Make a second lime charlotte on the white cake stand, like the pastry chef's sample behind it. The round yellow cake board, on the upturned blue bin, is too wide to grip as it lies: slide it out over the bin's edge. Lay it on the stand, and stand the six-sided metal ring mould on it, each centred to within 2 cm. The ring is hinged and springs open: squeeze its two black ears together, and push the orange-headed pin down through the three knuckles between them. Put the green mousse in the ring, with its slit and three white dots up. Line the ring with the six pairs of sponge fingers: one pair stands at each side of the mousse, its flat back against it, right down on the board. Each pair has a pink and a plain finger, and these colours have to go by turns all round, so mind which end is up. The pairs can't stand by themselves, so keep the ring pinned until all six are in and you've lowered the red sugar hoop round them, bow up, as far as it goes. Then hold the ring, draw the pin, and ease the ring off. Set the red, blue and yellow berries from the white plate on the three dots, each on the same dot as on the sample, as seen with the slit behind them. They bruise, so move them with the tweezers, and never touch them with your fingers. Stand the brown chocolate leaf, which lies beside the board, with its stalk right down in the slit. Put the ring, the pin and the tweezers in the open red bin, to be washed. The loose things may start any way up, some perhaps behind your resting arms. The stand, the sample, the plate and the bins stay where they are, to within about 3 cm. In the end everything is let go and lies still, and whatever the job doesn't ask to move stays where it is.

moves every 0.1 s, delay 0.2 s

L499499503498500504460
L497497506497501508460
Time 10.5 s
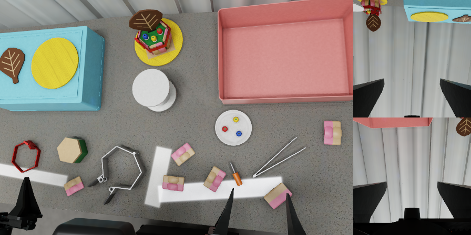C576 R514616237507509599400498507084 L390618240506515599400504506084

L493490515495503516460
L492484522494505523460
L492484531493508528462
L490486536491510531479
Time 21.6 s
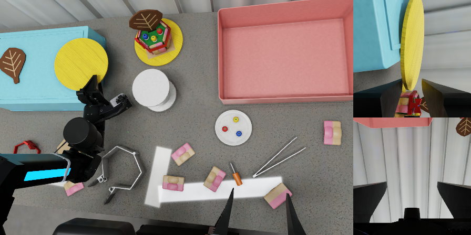C576 R514616237507509599400498507084 L411660305489522597511403523029

L499508498
L499507498
L499507498
L500506498
L500505499
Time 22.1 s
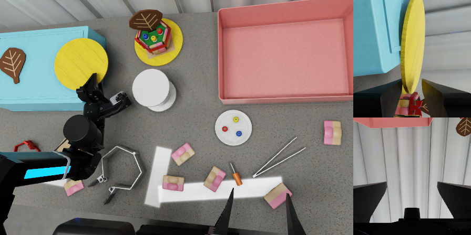C576 R514616237507509599400498507084 L411661305489522597512404524029

L499504499
L500502499
hold
hold
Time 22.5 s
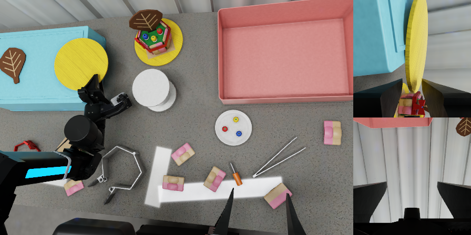C576 R514616237507509599400498507084 L411662305489524597512404525029

hold
L500500500500500500471
L499500500500500500471
L499500500500500500485
L500503499499500500492
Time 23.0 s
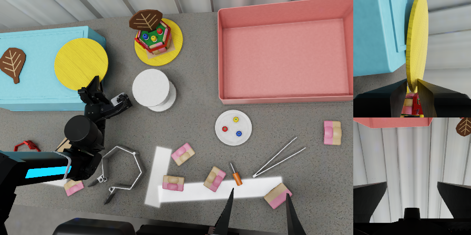C576 R514616237507509599400498507084 L411662305490522597512404524009

L500504499499500501492
L500503499499500501492
L499503499
L499503499
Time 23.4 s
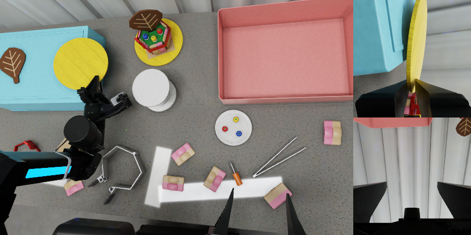C576 R514616237507509599400498507084 L411661305490522597512404523009

L500503500
L500502500
L500502499
L500502499
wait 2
L500495500502500498492
L500488500506500496492
L500474500513501493492
L500462500518502490492
L512463499517512490494
L524467498515522491500
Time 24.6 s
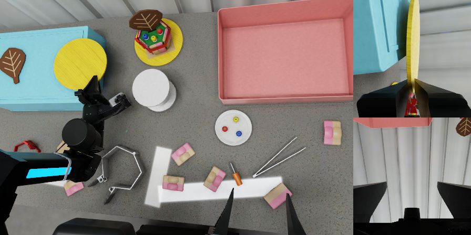C576 R514616237507509599400498507084 L411657304492513599508401514005

L536475495511531494500
L540481492507535496500
L540486487505536498496
L540487483505536499496
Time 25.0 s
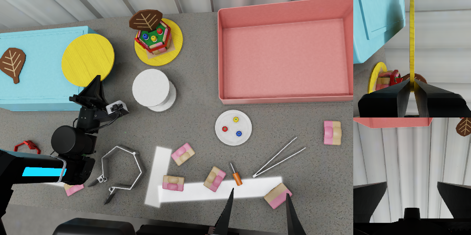C576 R514616237507509599400498507084 L421654302525508596503400507005

L537487479504536500496
L535489477504536500496
L533488474504536500496
L531486472505536500496
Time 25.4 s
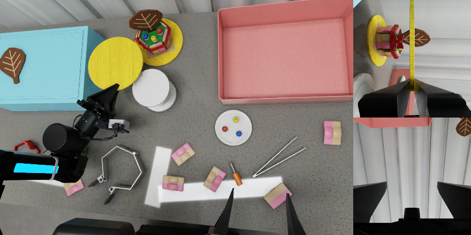C576 R514616237507509599400498507084 L434655294566509575505400508005

L525488473504532500496
L519488477505528499496
L512492484505519499496
L508496490505513499496
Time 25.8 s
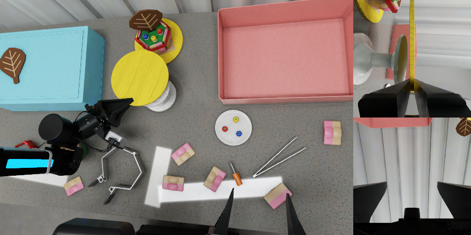C576 R514616237507509599400498507084 L442655285588510546507401508005

L504497496505506500496
L502493500505503500496
L501491502505501499496
L501490502505501499496
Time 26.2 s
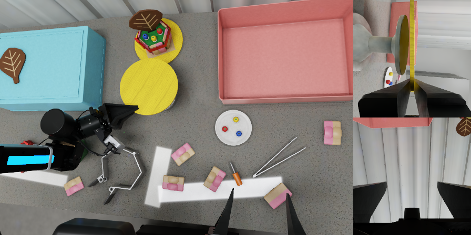C576 R514616237507509599400498507084 L445657281594509533508401507005

L501490502505501499496
L501490502505501499496
L501491502505500499496
L501493502503500499496
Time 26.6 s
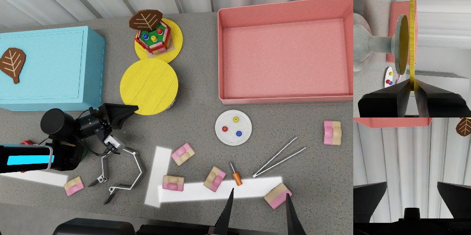C576 R514616237507509599400498507084 L445656281594508532507400505005

L500496501
L500498501
hold
hold
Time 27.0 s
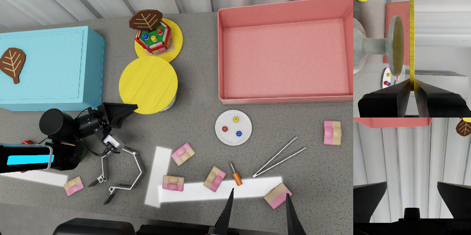C576 R514616237507509599400498507084 L445654282594507533506400503005

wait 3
L500503500
L500506499
L500509498
L500512498
L500512499
L500510499
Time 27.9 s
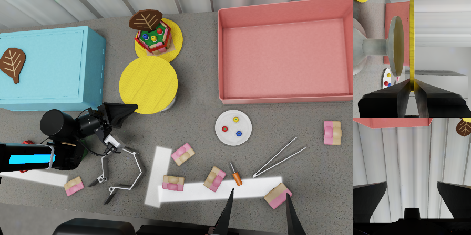C576 R514616237507509599400498507084 L445656282594506533506400502005

L499507498
L499504499
L500504499
L500505498
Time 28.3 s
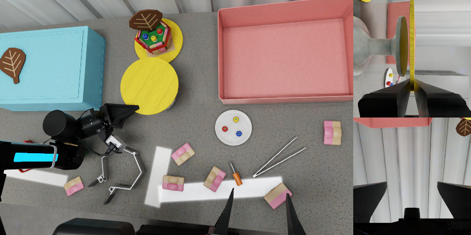C576 R514616237507509599400498507084 L445657282594506533506400501005

L500505499
L500503499
hold
hold
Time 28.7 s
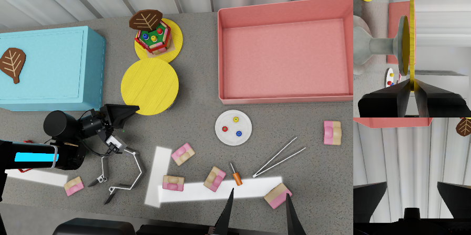C576 R514616237507509599400498507084 L445658281594506533506400502005

hold
L500501500500500500520
L500501500500500500520
L500501500500500500514
hold
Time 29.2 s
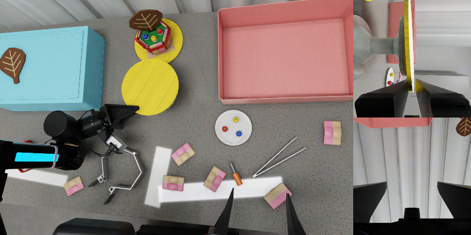C576 R514616237507509599400498507084 L445658281594506533506400502022

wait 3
L495500499
L490499497
L480497495495498500500
L472493495491497500500
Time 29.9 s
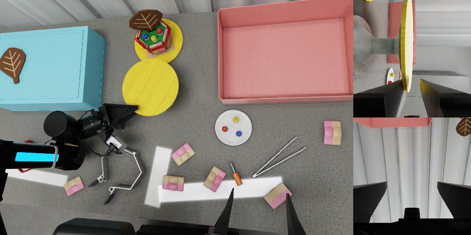C576 R514616237507509599400498507084 L443659281594507533506400503024

L474491502476491498500
L480492506462485497500
L484497503454481496500
L483503498452479497500
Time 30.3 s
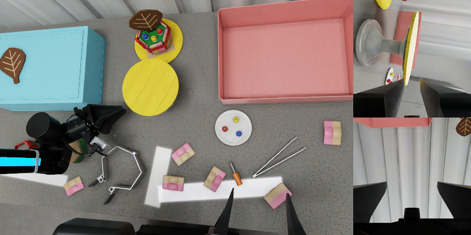C576 R514616237507509599400498507084 L434655281590515541503404529024

L482510489451477498500
L481512483452475499500
L481517473454473500500
L481519466455472501500
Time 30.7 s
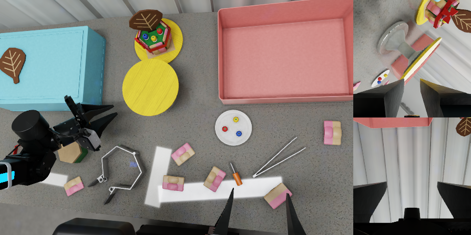C576 R514616237507509599400498507084 L427657278577541549485437577024

L481524456456471503500
L480526450458470505500
L484526455467475505500
L488524463477481504500
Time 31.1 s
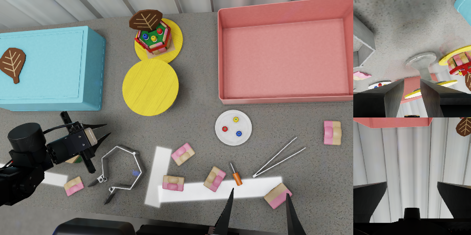C576 R514616237507509599400498507084 L419665263556571542455484588024

L494516479488489502500
L498509491495495501500
L500503499
hold
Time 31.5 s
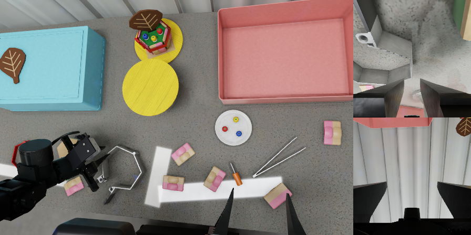C576 R514616237507509599400498507084 L416673252545582534440500580024

L502498502
L502498502
L502497502
L501498501
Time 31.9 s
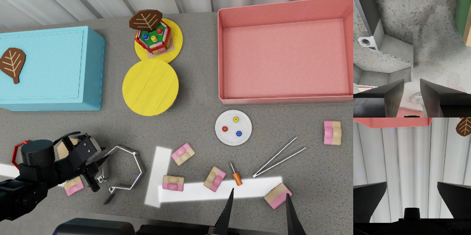C576 R514616237507509599400498507084 L416673252545582534439500579024

L501498501
L501498501
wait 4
L501505500
L501510500
L501513500500499500500
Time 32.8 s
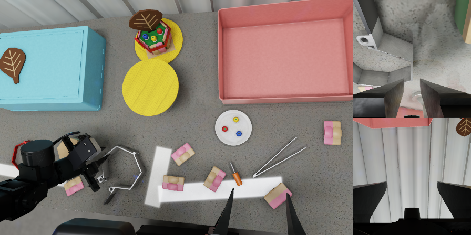C576 R514616237507509599400498507084 L416673252545582535440499580024

L500508500
L499507500
L499508500
L499510499
